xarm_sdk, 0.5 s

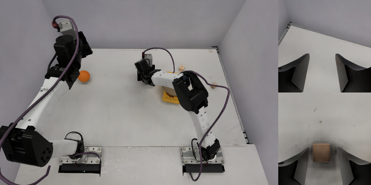R 479 -29 24, 74 -2 -67, 0 -100 2, 55. L 435 286 339, 96 17 -21, 21 -96 17, 54. Camera -115 15 870, 49 0 -87, 0 -100 0
right.set_servo_cartesian([479.2, -28.9, 24.2, 178.3, -48.0, 1.0])
right.set_gripper_position(510)
left.set_servo_cartesian([434.7, 285.6, 339.1, 140.4, -74.5, 50.6])
left.set_gripper_position(499)

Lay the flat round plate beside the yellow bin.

right.set_servo_cartesian([503.8, -65.5, 98.6, 185.0, -46.0, -5.8])
right.set_gripper_position(515)
left.set_servo_cartesian([450.1, 237.6, 310.6, 201.3, -79.9, -22.3])
left.set_gripper_position(370)
